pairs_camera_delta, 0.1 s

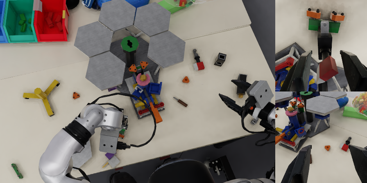R 250 -6 762, -67 -50 55, 70 -68 22, 52. L -66 92 867, 1 14 99, -98 -18 4, 40. Camera 929, 0 -31 -95

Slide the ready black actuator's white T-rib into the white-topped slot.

R: position x=+0 y=+0 z=+0 grip=-1 | L: position x=+0 y=+2 z=+15 rotation rx=-0.9 ry=+0.9 rz=-0.3 grip=+1
